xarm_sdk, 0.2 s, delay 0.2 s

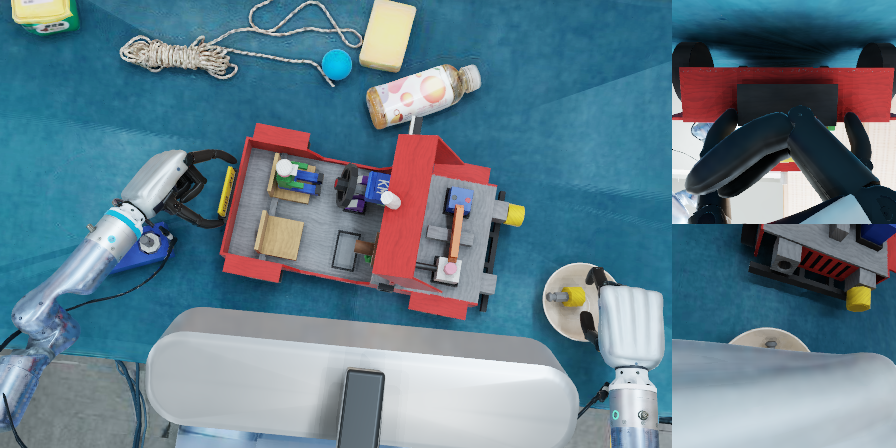R 327 -346 99, 26 53 -81, 94 4 33, 40, tips -33 97 115, -52 126 135, -53 87 95, -55 85 65, -70 83 53. L 423 201 76, -7 -97 -25, 100 -7 0, 87, tips 29 83 135, 43 155 140, 38 76 82, 48 74 63, 62 70 51. Camera 222 6 1112, 17 2 -99, 12 -99 0
right.set_servo_cartesian([326.9, -346.3, 99.4, 157.7, -29.2, 103.6])
right.set_gripper_position(359)
right.move_thumb(-33.3, 96.6, 115.3)
right.move_index(-52.0, 126.2, 135.4)
right.move_middle(-52.5, 86.8, 95.0)
right.move_ring(-55.1, 84.7, 64.8)
right.move_little(-70.4, 82.6, 53.0)
left.set_servo_cartesian([422.8, 201.3, 75.7, -179.5, 75.7, 86.4])
left.set_gripper_position(773)
left.move_thumb(29.0, 82.7, 134.6)
left.move_index(43.0, 154.8, 139.9)
left.move_middle(38.1, 75.7, 82.3)
left.move_ring(48.3, 74.5, 63.3)
left.move_little(62.3, 70.0, 51.0)

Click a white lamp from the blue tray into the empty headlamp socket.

right.set_servo_cartesian([308.0, -312.5, 152.0, 157.1, -35.0, 119.0])
right.set_gripper_position(422)
right.move_thumb(-32.9, 97.0, 114.7)
left.set_servo_cartesian([408.6, 235.2, 97.1, -181.8, 70.6, 80.4])
left.set_gripper_position(833)
left.move_thumb(28.8, 83.6, 134.0)
